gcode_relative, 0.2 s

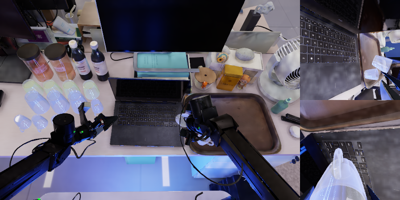R 326 -188 132, 48 17 -86, -86 28 -42, 53. L 319 104 135, 56 -74 -38, -9 -51 86, 87. Camera -4 -29 847, 51 -3 -86, -1 -100 2

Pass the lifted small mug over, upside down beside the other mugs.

T1 G91 G1 X-5.4 Y17.4 Z3.8 A0.7 B-6.7 C4.4 S11.5
T2 G91 G1 X-7.6 Y-7.1 Z6.0 A-4.6 B1.5 C-1.9 S86.9
